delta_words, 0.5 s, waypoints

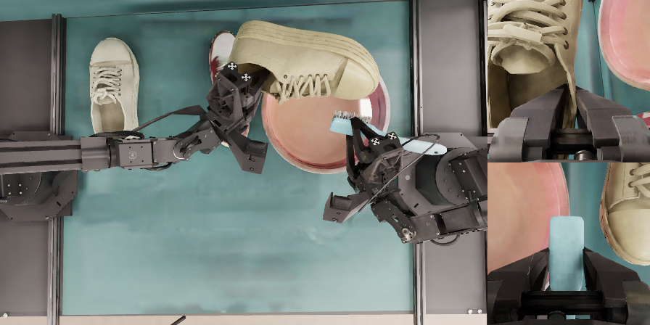R 206 673 84, -34 41 85, -1 -90 43, 30. L 39 641 173, 70 31 64, -3 91 -41, 3. Camera 854, 0 100 3, 100 0 0

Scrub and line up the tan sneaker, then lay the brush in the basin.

R right 20 down 15 away 37 tipnear 24 cw 6 tipright 2 close 30 L left 35 down 27 near 29 tipnear 9 ccw 3 tipleft 5 close 3
